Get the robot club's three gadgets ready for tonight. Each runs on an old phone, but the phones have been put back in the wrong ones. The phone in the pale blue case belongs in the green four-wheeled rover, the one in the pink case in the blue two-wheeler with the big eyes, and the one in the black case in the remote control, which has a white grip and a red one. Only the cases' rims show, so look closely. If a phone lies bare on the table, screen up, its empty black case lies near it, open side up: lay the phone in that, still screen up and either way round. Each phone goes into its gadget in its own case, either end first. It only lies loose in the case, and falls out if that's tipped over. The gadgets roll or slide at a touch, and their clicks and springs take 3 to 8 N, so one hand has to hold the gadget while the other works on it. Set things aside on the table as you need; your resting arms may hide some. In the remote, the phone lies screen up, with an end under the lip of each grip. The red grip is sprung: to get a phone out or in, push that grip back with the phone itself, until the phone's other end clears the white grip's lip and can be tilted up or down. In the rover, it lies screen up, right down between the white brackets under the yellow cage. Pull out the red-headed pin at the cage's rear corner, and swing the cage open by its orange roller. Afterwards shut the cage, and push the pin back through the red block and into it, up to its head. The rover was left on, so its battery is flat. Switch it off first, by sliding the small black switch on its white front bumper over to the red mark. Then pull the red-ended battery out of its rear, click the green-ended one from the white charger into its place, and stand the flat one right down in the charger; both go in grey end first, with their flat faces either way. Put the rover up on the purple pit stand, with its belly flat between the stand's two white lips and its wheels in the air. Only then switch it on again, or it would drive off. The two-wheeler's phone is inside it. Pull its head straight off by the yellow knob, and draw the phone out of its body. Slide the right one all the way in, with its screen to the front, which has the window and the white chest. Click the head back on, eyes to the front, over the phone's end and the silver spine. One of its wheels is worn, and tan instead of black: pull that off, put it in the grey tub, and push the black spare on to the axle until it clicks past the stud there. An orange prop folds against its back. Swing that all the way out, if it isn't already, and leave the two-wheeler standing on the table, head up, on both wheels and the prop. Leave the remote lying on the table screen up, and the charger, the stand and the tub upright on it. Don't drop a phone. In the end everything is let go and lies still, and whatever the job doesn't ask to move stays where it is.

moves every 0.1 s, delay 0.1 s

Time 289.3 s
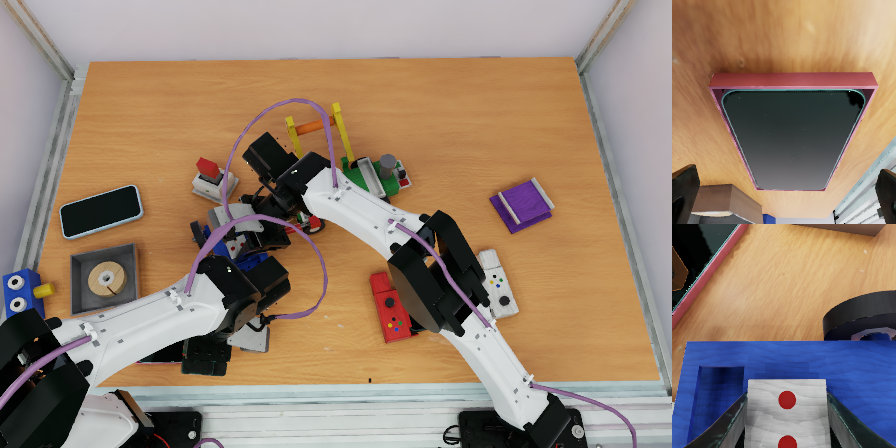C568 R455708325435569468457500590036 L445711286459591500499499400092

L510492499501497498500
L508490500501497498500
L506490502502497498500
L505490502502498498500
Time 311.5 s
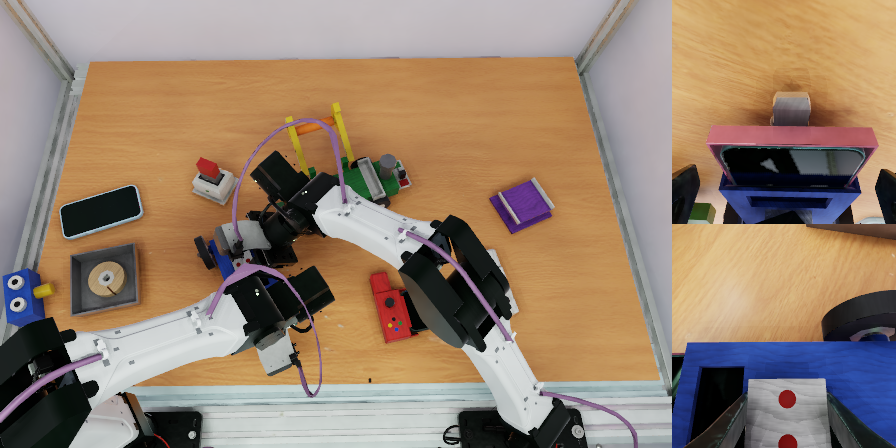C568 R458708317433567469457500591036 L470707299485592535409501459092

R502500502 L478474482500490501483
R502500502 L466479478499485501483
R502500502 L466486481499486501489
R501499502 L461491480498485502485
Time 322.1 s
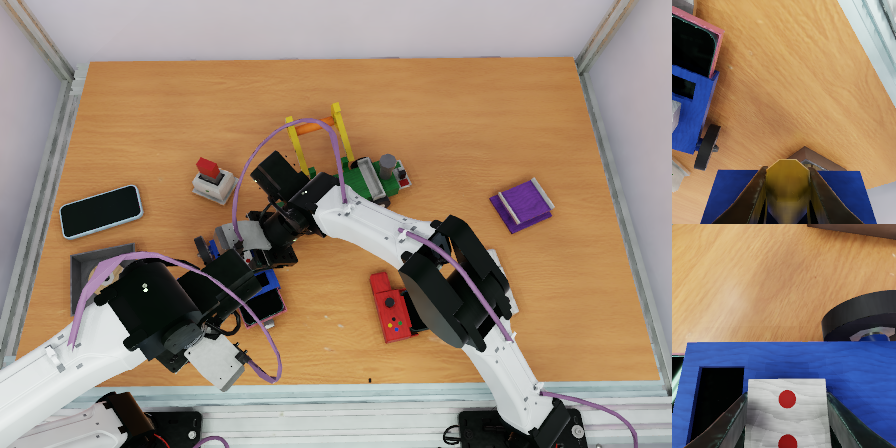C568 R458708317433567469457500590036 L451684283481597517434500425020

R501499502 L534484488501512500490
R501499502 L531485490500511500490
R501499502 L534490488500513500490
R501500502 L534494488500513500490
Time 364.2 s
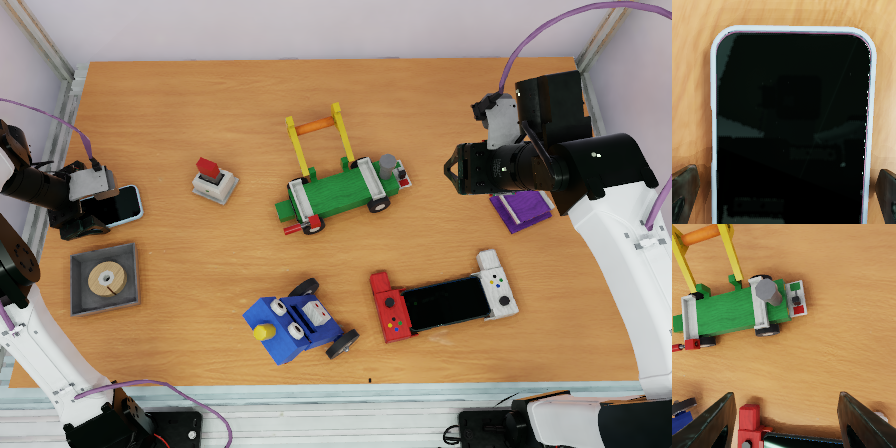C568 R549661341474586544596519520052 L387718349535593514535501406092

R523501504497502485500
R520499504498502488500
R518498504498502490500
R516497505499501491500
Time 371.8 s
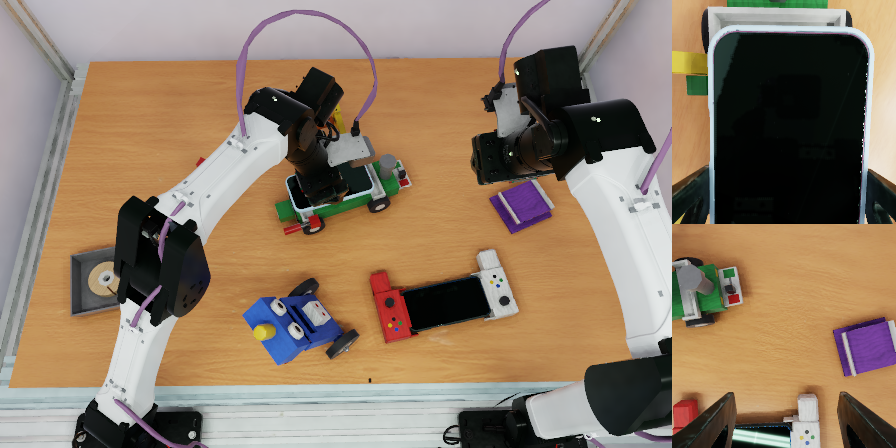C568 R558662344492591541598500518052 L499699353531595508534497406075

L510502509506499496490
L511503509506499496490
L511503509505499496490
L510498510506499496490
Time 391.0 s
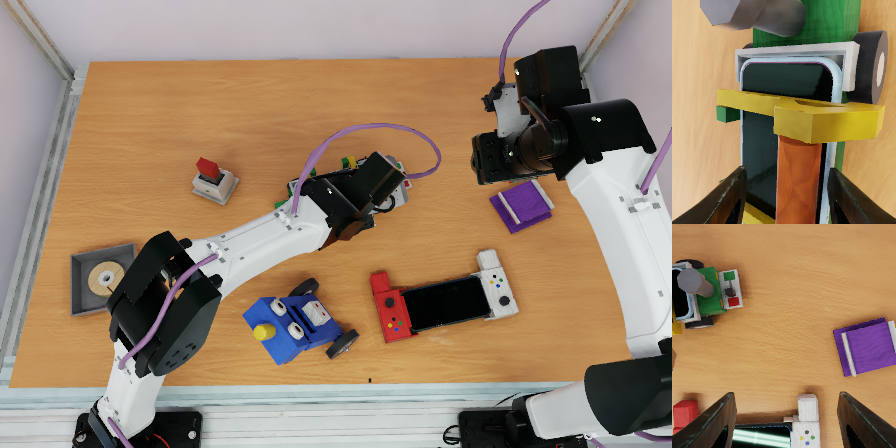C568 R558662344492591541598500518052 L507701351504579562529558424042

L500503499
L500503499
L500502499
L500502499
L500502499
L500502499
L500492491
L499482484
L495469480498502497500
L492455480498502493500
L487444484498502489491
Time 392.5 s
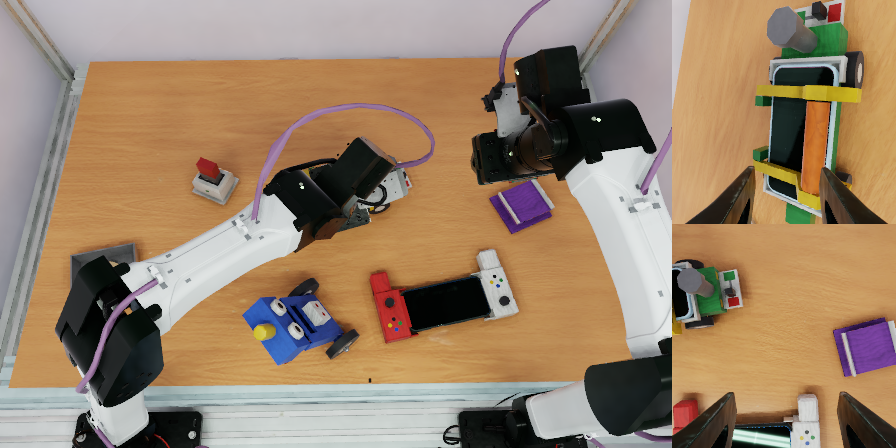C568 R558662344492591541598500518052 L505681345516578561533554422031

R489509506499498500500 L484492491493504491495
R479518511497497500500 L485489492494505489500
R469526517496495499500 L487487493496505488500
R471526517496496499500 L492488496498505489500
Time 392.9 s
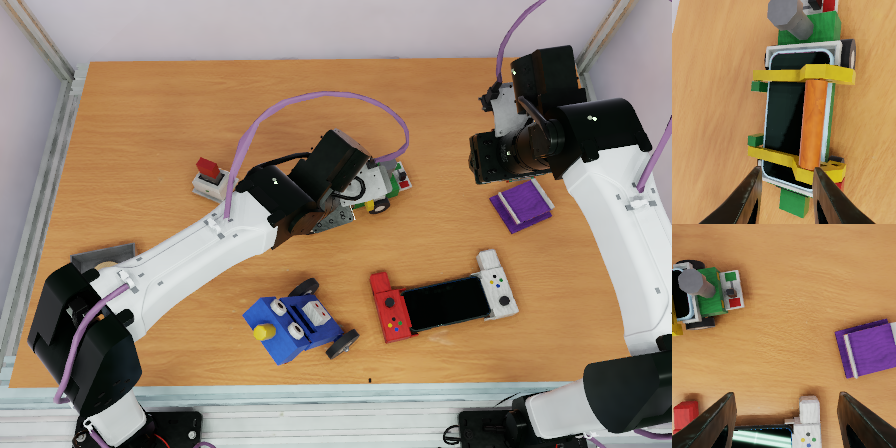C568 R555665346491592539598501520052 L499681342523581554535545418027

R470524519497496499500 L494490498498505488500
R471519520498497499500 L494492498499505487500
R467520523499497499500 L491494498498506485500
R472518519499497499500 L493492499499505486500
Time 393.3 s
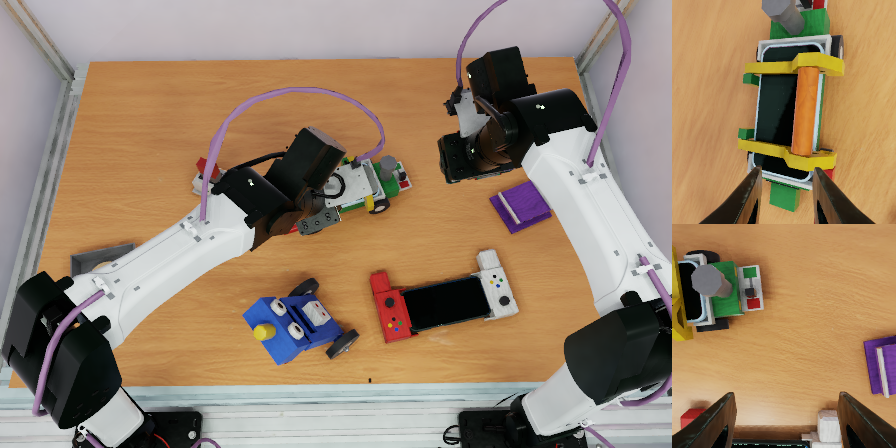C568 R544674351490594533597502526052 L495682340531581549538537415027

R473522518498498498500 L495491499500506484500
R473521519498498498500 L496493499500507483500
R468523522498497498500 L493497496499507482500
R472521517498497498500 L495495499500506484500
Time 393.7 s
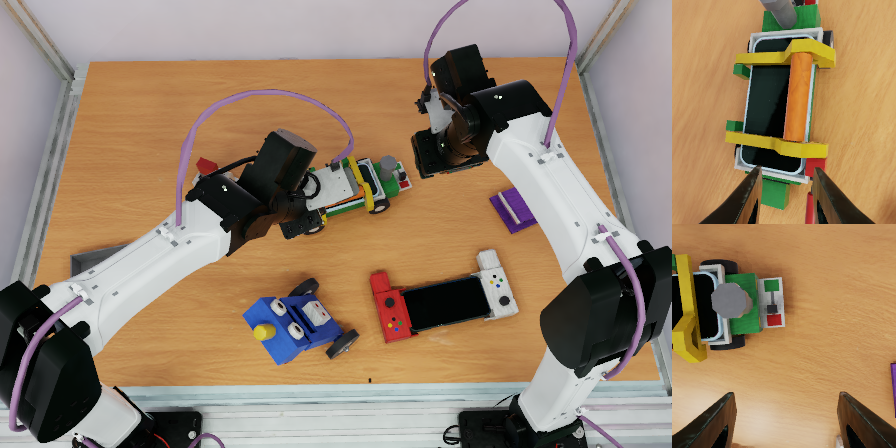C568 R536681356489595529596502529052 L491684339540579545540529413027

R472524515497497497500 L496495499501507483500
R472523516497497497500 L497496498501508482500
R468525519497496497500 L494499496500508480500
R474524512496497497500 L496496498501507483500
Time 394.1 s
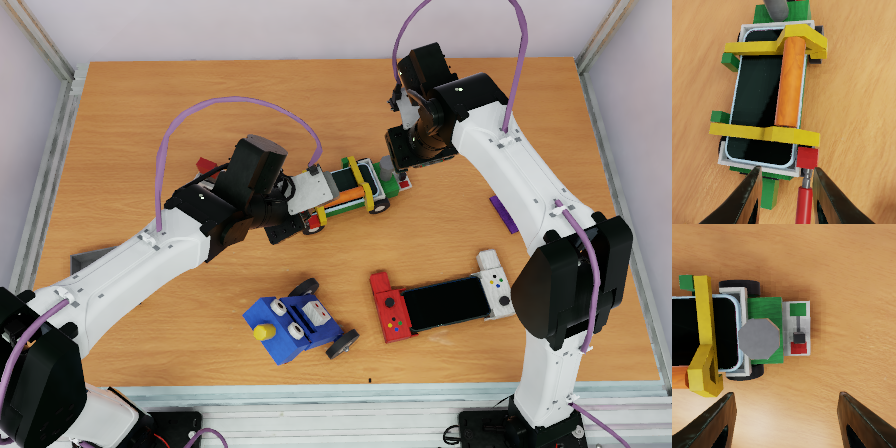C568 R528686362488595528595502532052 L488688337549576542541522412027

R486518503495498497500 L496496498501508481500
R496509496496500497500 L496497497502509479500
R500501495498501498500 L490502495500509476500
R500501495 L488504494500510475500
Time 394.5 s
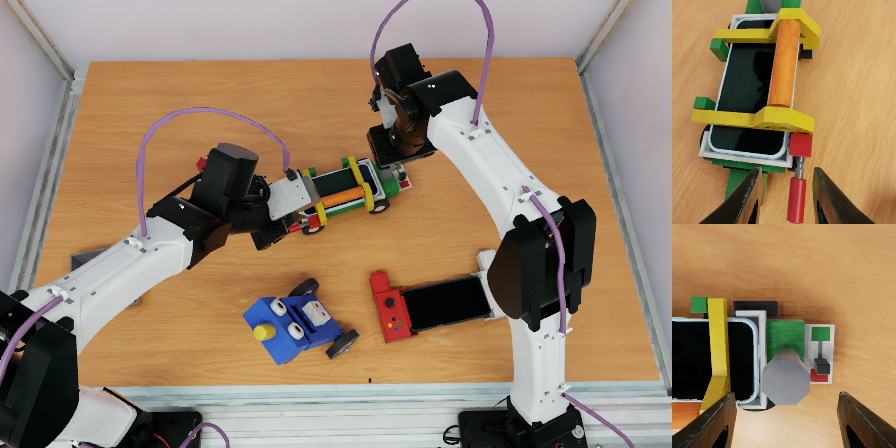C568 R524690364488596526594502534052 L482694336562569537543510410027

R501502495498500498500 L492500494501510475500
R501502495498500498500 L496497495502511477500
R501502495498500498500 L501494496503510482500
R500501496 L503497496503509485500
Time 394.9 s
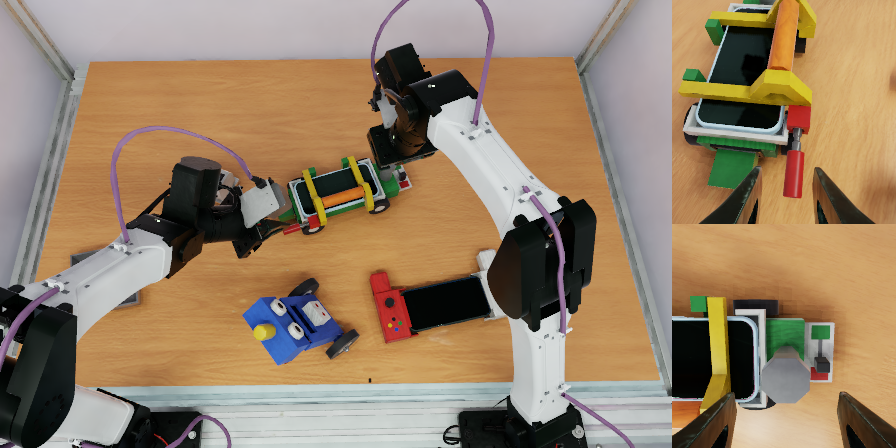C568 R525690363489596525594502534052 L479695335573559534541502409027

R499501497 L502502495502508488500
L501504495502506491500
L500506497501505493500
L501505498502504495500
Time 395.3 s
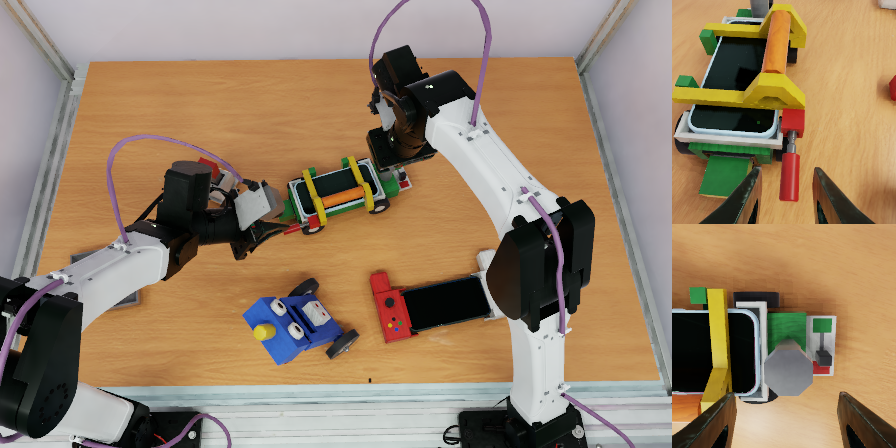C568 R524690362490597524594501534052 L479697334578554532538500408027

L501506498501504495500
L500508498501504496500
L500509497501504496500
L500508497501504496500
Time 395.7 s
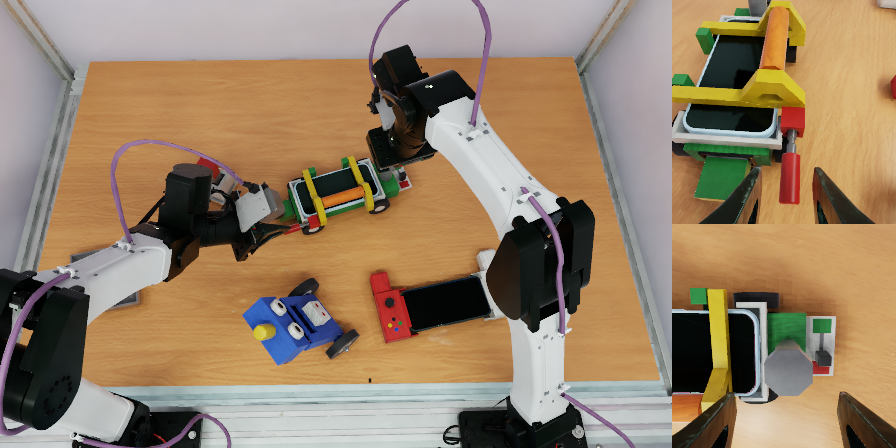C568 R524690362490597524594501534052 L479699335578553532538500407027

L500505497501503496500
L500502498501503496500
L500500498501503497500
L500500497501503497500
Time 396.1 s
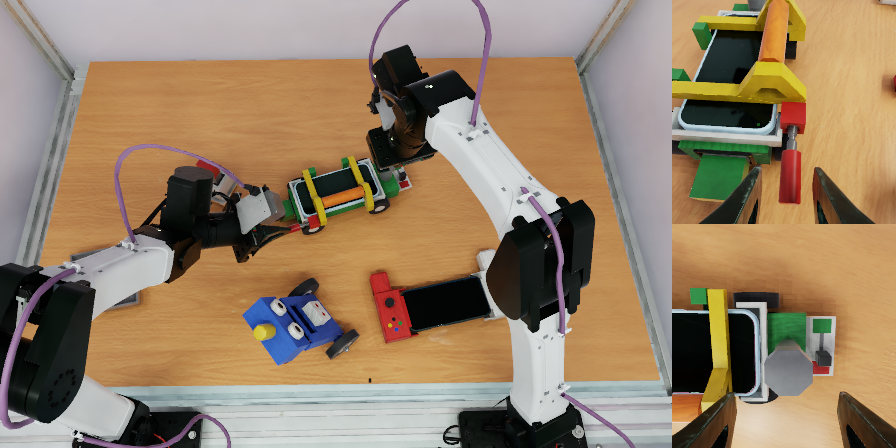C568 R524690362490597524594501534052 L479700335579553532537501407027

L499501497500503497500
L499501497500503497500
L499501497500503497500
L500501497500503498500
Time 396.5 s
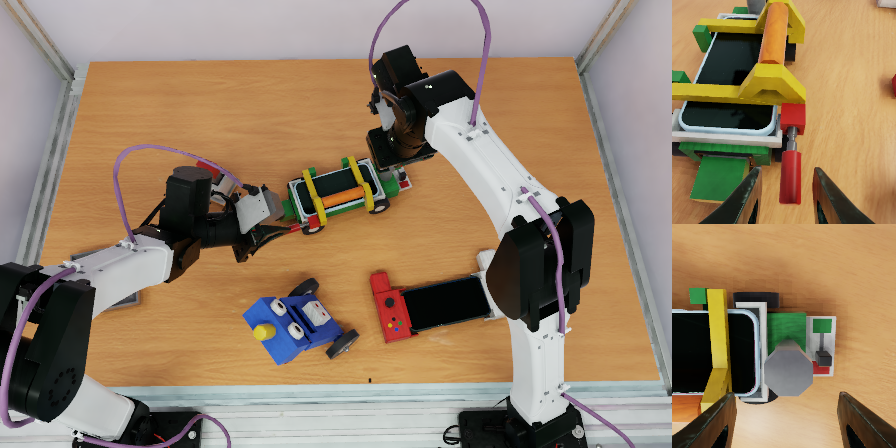C568 R524690362490597524594501534052 L479700334580551531536500407027

L501500498
hold
hold
hold
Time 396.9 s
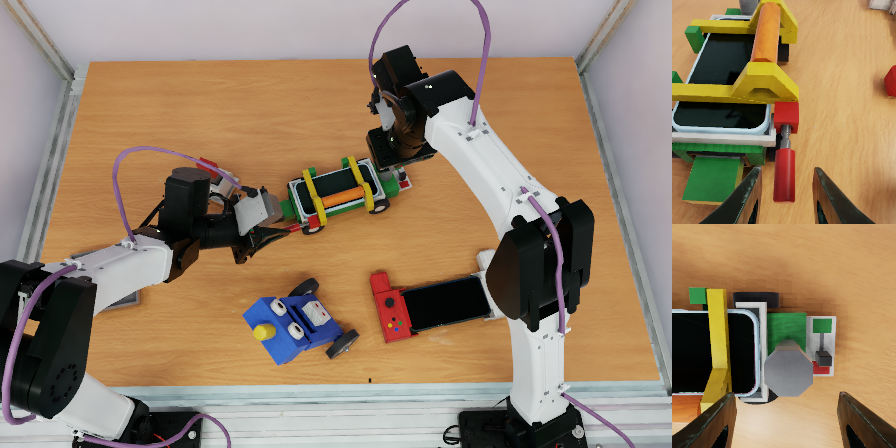C568 R524690362490597524594501534052 L479700334581550529534499406027

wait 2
R500506503 L501504502
R500513505500501499500 L502509502
R500517506 L504512502
R501519506 L504511501
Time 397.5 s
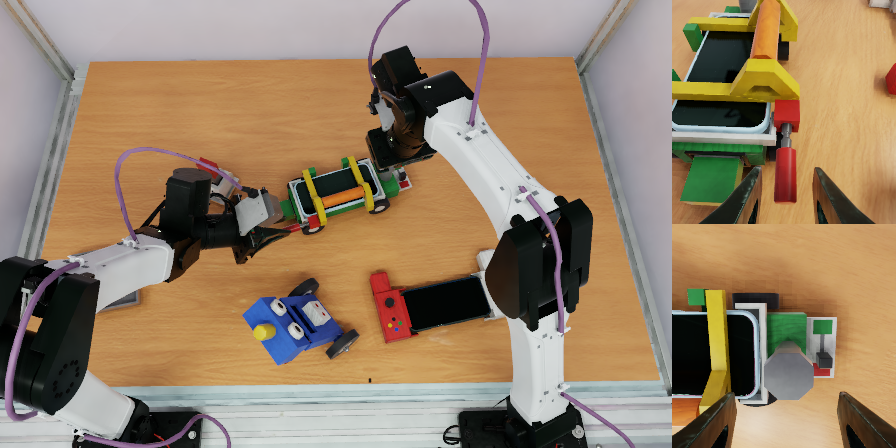C568 R524692363491597524594501533052 L479702334581550529534499406027

R501515505 L504507500
R502514503 L504507499
R502515503 L504507499
R503517502 L504508499
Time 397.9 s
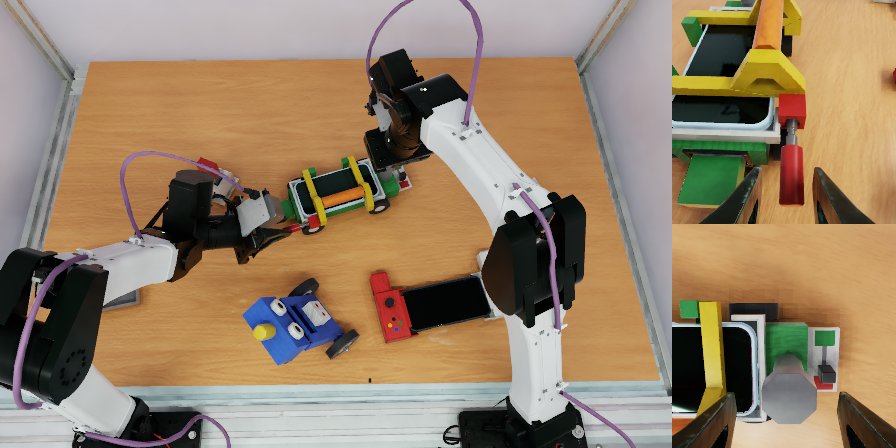C568 R524695365490596525594501533052 L480704335582550530534500406027

R503518502 L504509499
R503518501 L504508499
R503517501 L504508499
R503514500 L504506498
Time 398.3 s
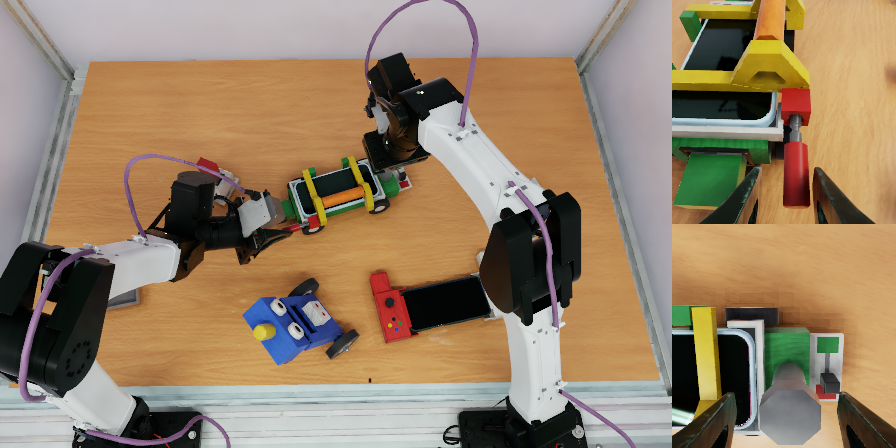C568 R523698366490596525594501533052 L480706336582549530534501406027

R504511500 L504505497
R504509499 L504504497
R504508499 L504503497
R503509498 L504503497
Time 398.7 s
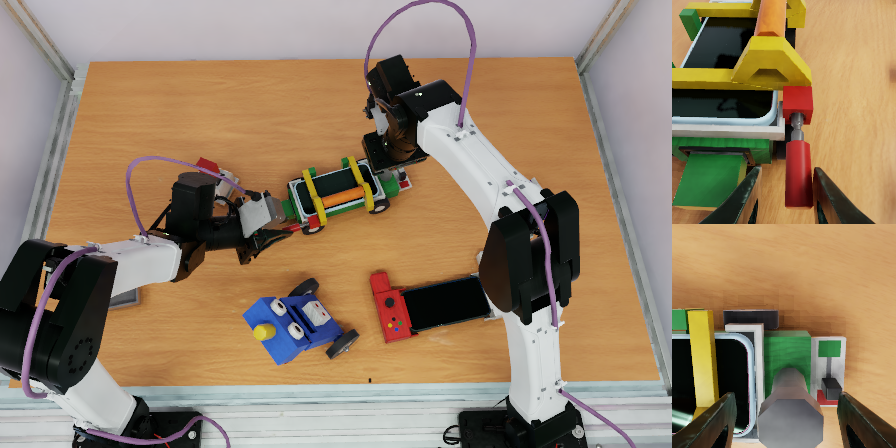C568 R523698366490596525594501533052 L480706336582549530534501406027

R504509498 L504504496
R503508498 L503503497
R502504499 L501503499
L499502501
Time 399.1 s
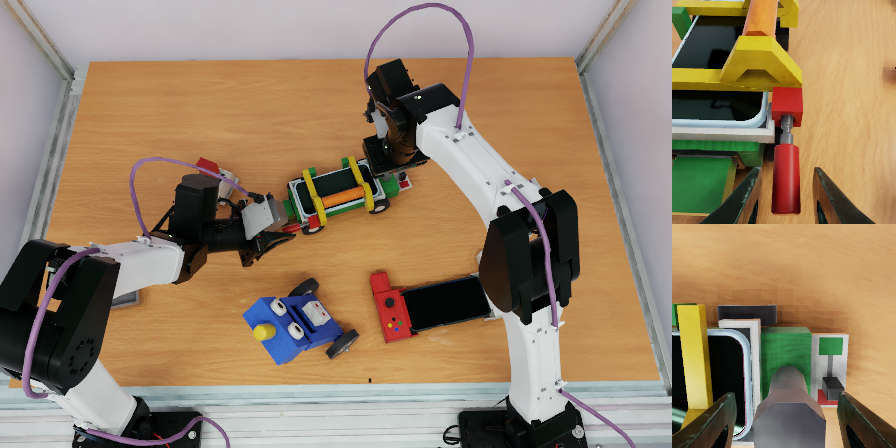C568 R524700365491597524594500533052 L481707334582550529534500406027

L498501502
hold
hold
hold
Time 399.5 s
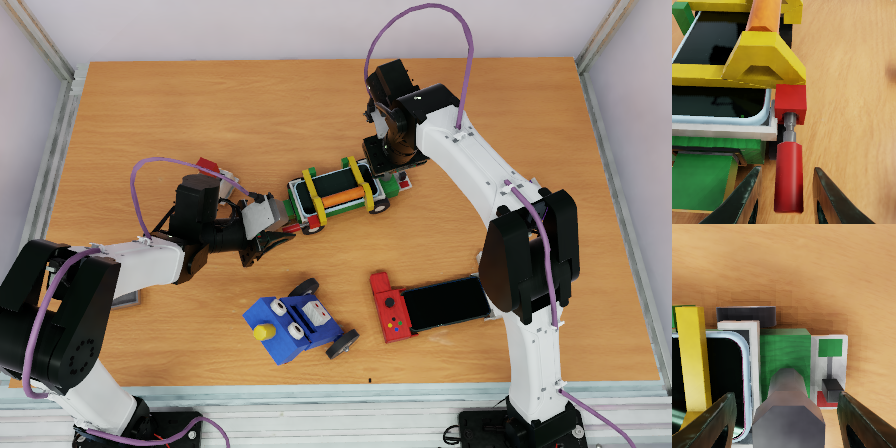C568 R524700365491597524594500533052 L481707335581550530535500406027

hold
R500500499500500500464 L500500500501500500474
R500500499500500500464 L500500500501500500474
R500499500500500500476 L500500500501500500487
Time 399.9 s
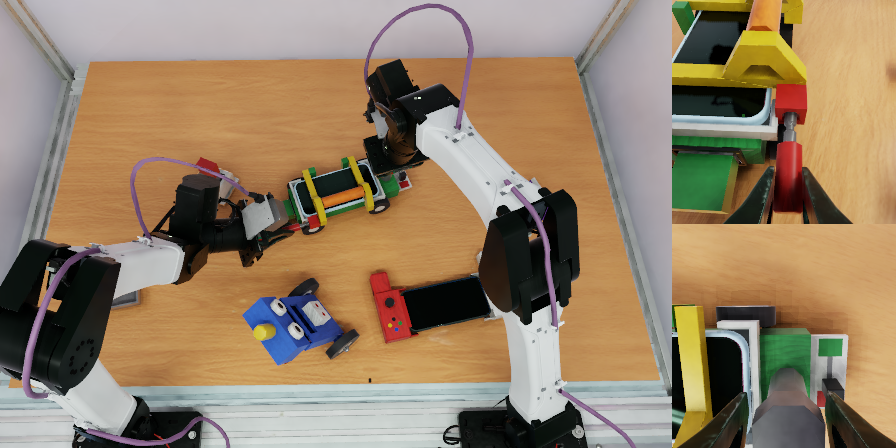C568 R524700365491597524594500533030 L481707335581550530535500406012

R500499500500500500487 L500499501501500501489
R500499500500500500487 L500499501501500501489
R500499500500500500487 L500499501501500501489
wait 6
L503499502
L507499503
L510499504
L511499505
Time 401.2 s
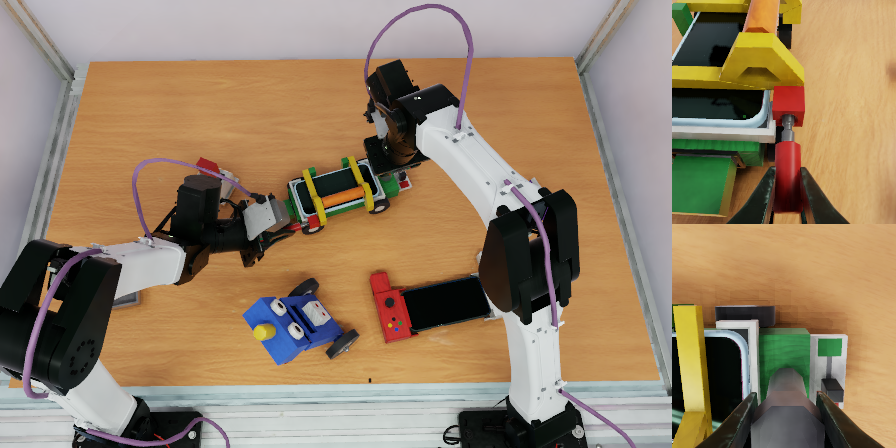C568 R524700365491597524594500533030 L482707335580551531535502406012

R494499498500499502490 L513497504500501498490
R487499495499497504490 L514494504500502496490
R483499494499496505490 L514491504501503495490
R481498493498496506490 L514489503502503494490
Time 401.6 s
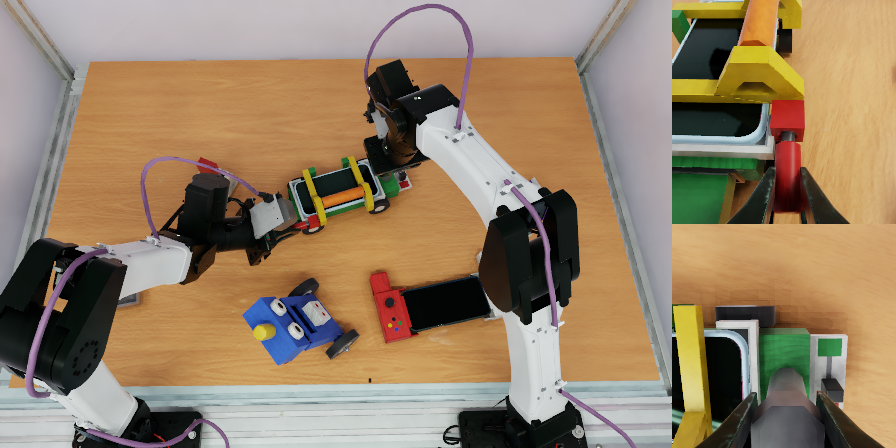C568 R524700365491597524594500533030 L484707336580552531535503406012

R480498493498496507490 L513488503502504494490
R478498492498495507490 L513486503503504493490
R479498492498496507490 L511487503503504494490
R479498492498496507490 L511487503503504494490
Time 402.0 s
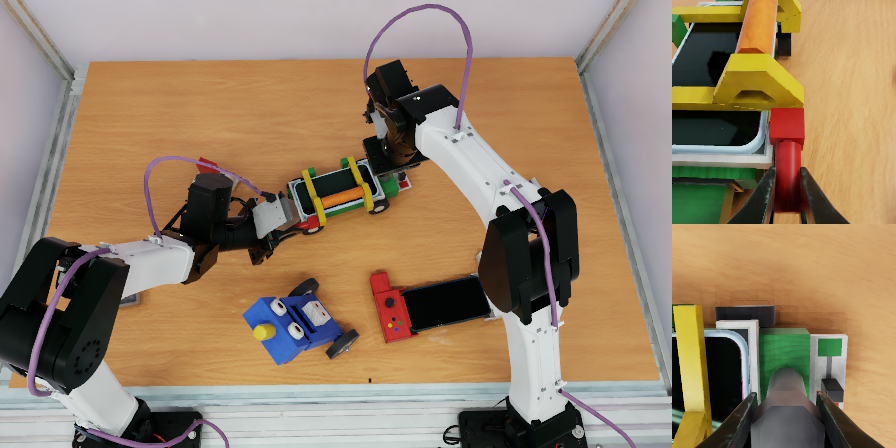C568 R524700365491597524594500534030 L485707336580551531535503406012

R485498494499497506490 L508489503502503494490
R489498496499498505490 L506491504501502495490
R492499497499498504490 L504493504500501495490
R494499498499499503490 L504494504500501496490
R496499499500499502490 L502495504500501496490
R499499500500500502490 L501497503499500497490
R502499501500501501490 L500498503498500497490
R504499502500501500490 L499500503498500497490
R503499501 L499500502498500497490
L500500502498500497490
L500500502498500497490
L500500502498500497490
L500500502498500497490
L500500502498500497490
L500500501498500498490
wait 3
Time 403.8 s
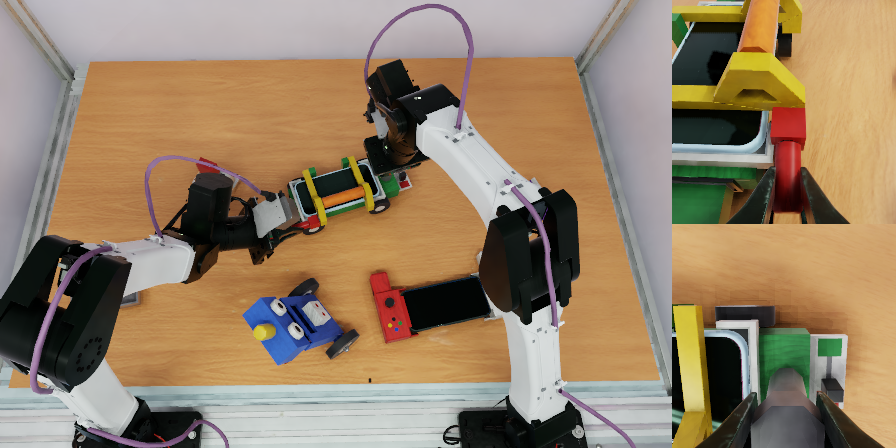C568 R524700365491597524594500534030 L485707336581551531535501406012

hold
hold
hold
L500500500500500500515
L500500500500500500515
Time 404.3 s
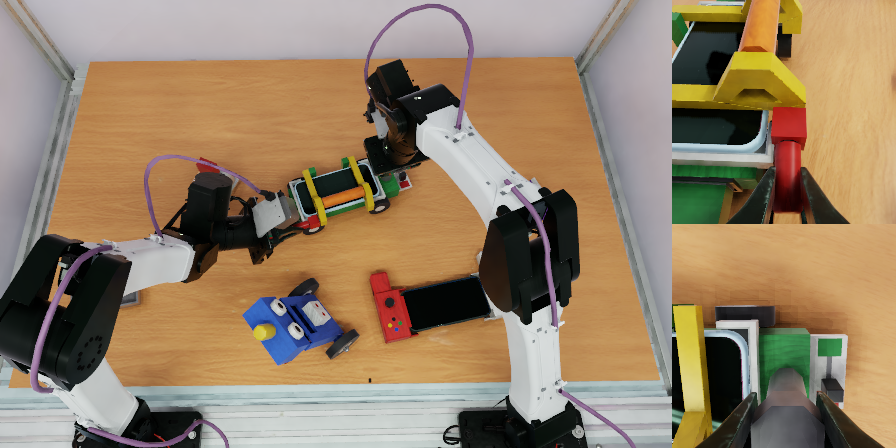C568 R524700365491597524594500534030 L485707336581550530535501406013

L500500500500500500513
hold
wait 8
L494488497
L487477494
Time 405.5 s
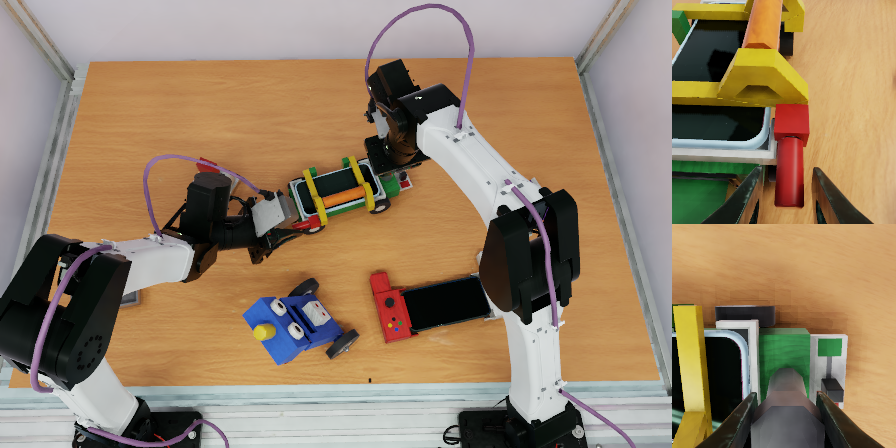C568 R524700365491597524594500533030 L484708336580551530535499406026

L478466491
L471455490
L476463489502502499500
L476470485500504499500
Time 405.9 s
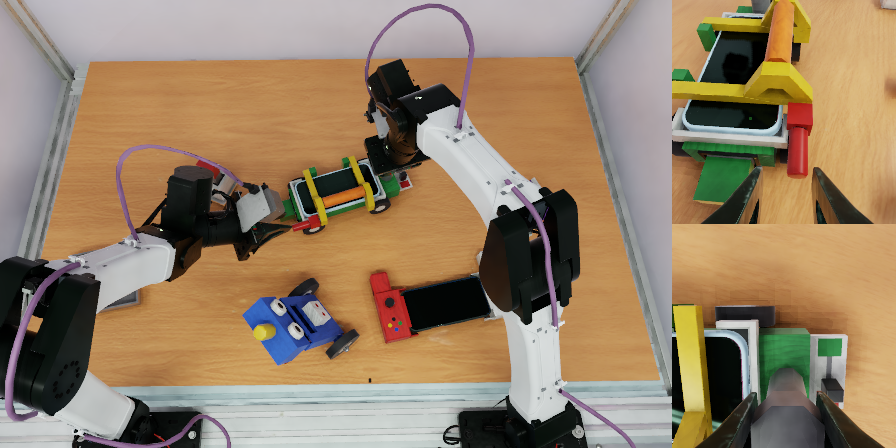C568 R524700365491597524594500533030 L477697336580550534538501408026

L475473482499504500500
L475473481499504500500
R499487499 L470463480501504500500
R500474499 L467458478501505499500
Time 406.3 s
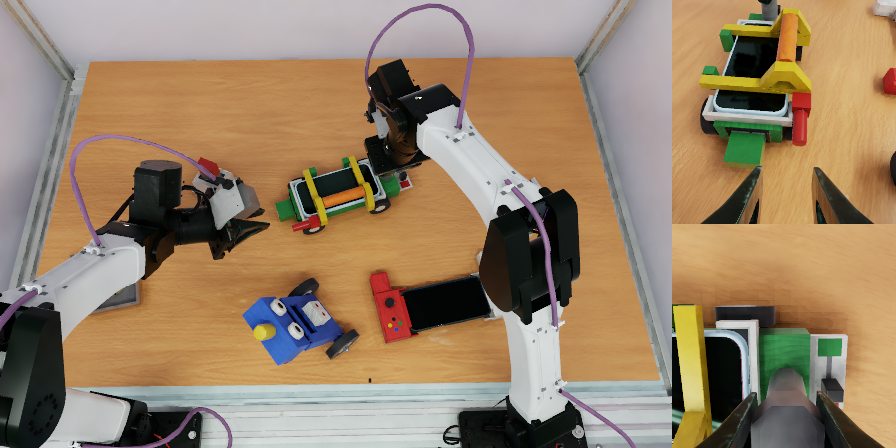C568 R524700365492597524594500533030 L469690333579551533538500408026

R499462499 L475469480500505499500
R496453502 L487483482499505499500
R493447506504499504490 L500496483498505499500
R492445506505499505490 L503500486498505499500
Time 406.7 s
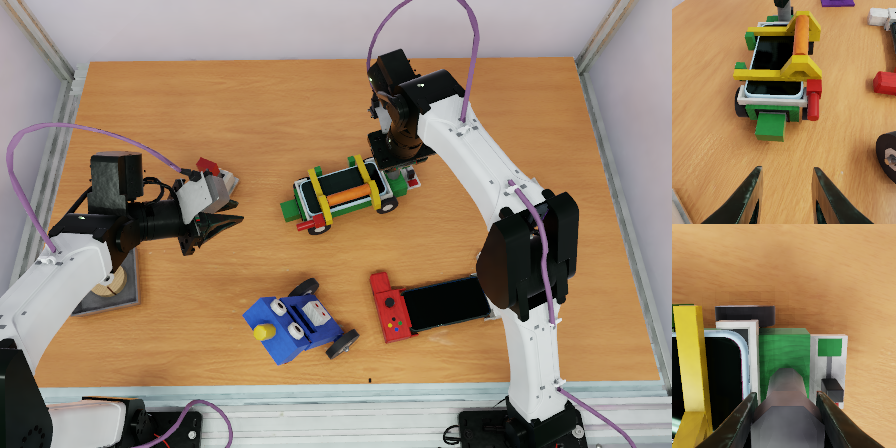C568 R526692364496598521595496532030 L462683331579551533538500408026

R501456500504503505490 L504498489500504499500
R509467494502507505490 L504497491501504498500
R522480487501514504490 L503496493501503498500
R531480485503519505490 L502497495
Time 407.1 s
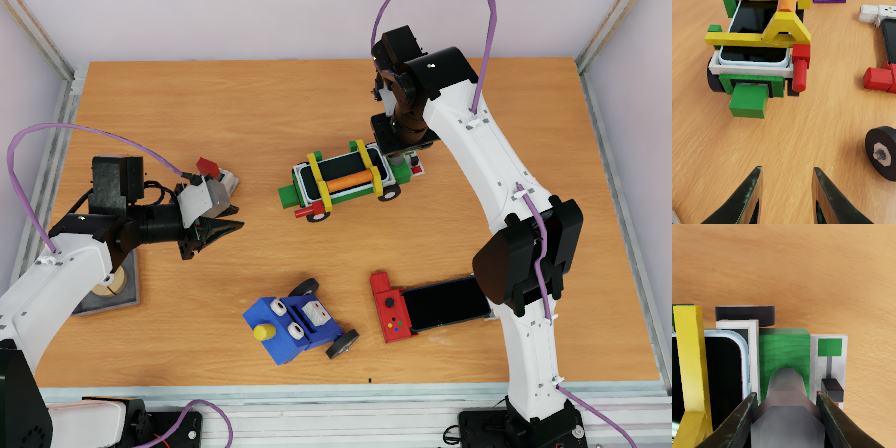C568 R531688362500599517597496526030 L462682329581551531536500407026

R535474485507523505490 L501499496
R533463491512524507490 L501501497
R529459498516524508490 L500503498
R528464500517524508490 L500503499
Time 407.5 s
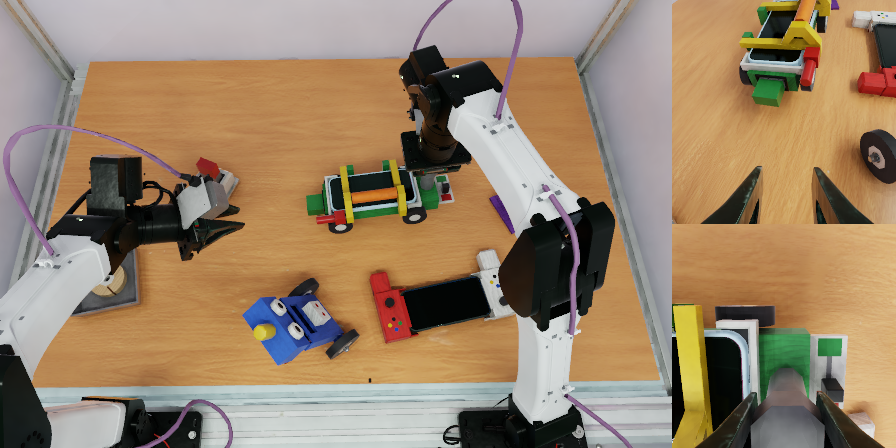C568 R543687354506599513600493506030 L463682328581550530535500406026

R529471498515524507490 L499502500
R531476497513524506490
R531477497513524505490
R532476498514524505490
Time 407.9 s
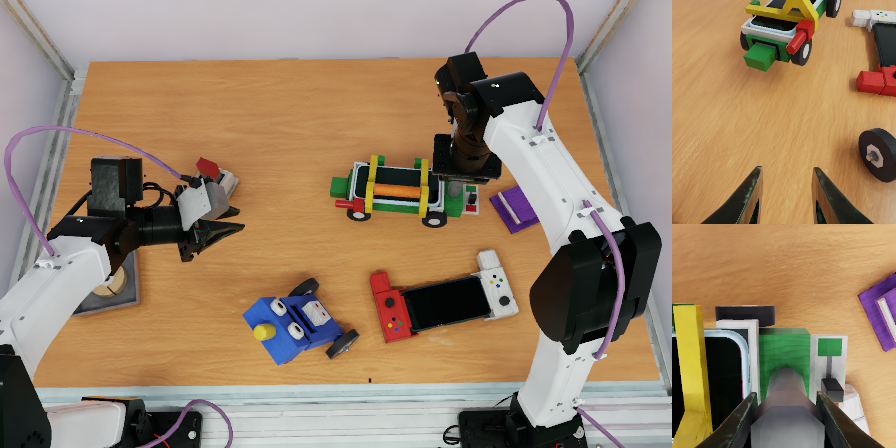C568 R557686348510599513598492480030 L463682328581550530535500406026

R532475498515524504490
R532475498515524504490
R533476499515524504490
R533478499514524503490
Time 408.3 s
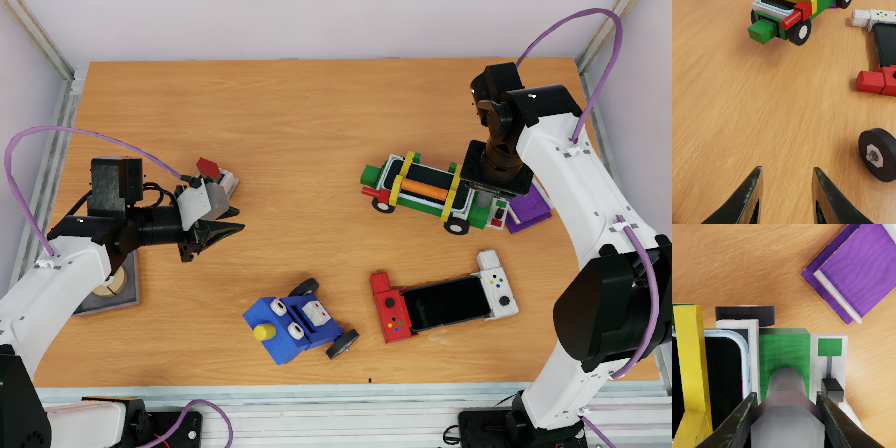C568 R567685344514598511591492460030 L463682328581550530535500406026

R534480499514524503490
R535481498514524502490
R535482497513523501490
R536481497513523500490
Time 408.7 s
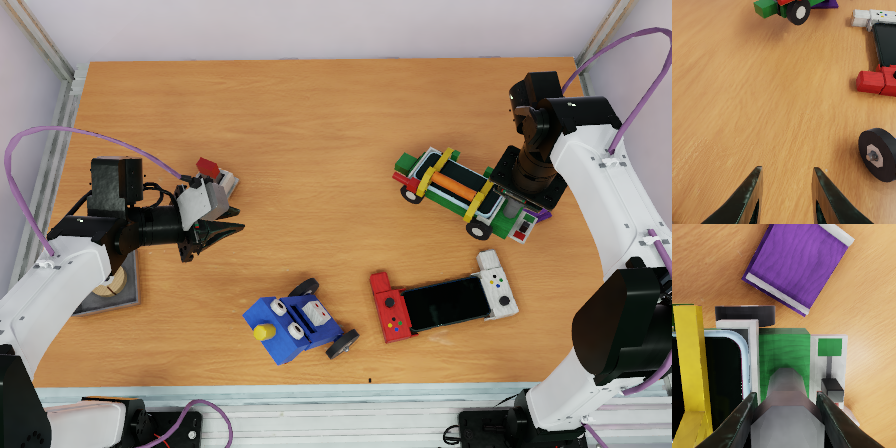C568 R579685338516598508579492439030 L463682328581550530535500406026

R537481498513523500490
R537482496513523500490
R538483494512524499490
R536484495512522498490
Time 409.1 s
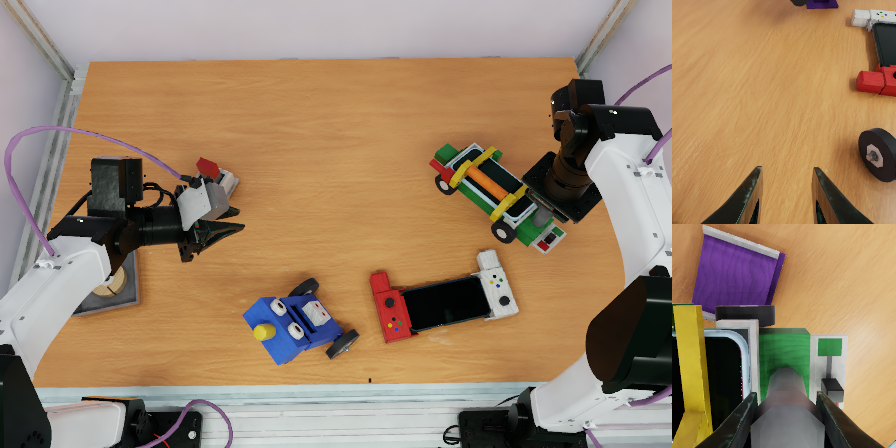C568 R593684333518598505560493420030 L463682328581550530535500406026

R526484500511517498490
R522485501511514498490
R519485502511512498490
R516485503511510498490
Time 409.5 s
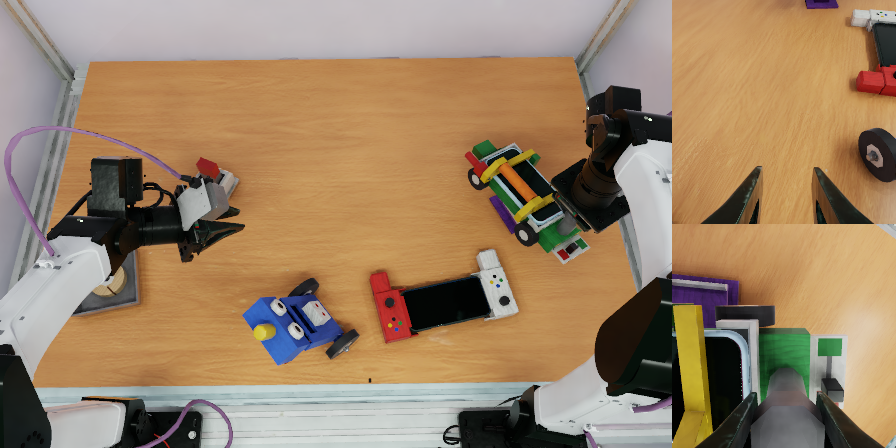C568 R599684331520598503549493413030 L463682328581550530535500406026

R513488504511508498490
R510491507511506497490
R506491509511503497490
R505492512511502497490
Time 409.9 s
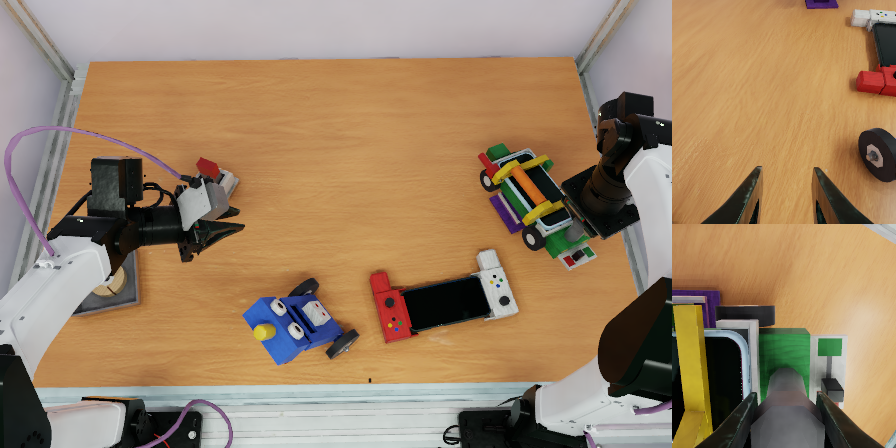C568 R601686328519598499543491410030 L463682328581550530535500406026

R505491516513501497490
R505491517514501496490
R505493517514501496490
R505493517513501496490
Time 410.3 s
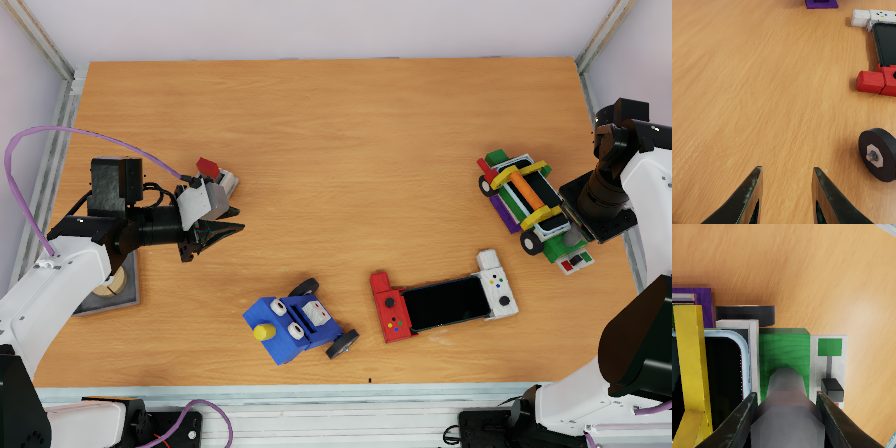C568 R601689327519598499543491410030 L463682328581550530535500406026

R505491518514501496490
R505488518513501496490
R505487517513501496490
R504485517513501497490
